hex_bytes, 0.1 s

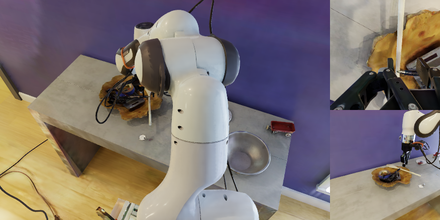R -79 874 798, -1 100 -5, -100 -2 -9, 40. Camera 988, 0 78 63, 100 1 0

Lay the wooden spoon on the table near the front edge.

8057FD7FD8008008008B4
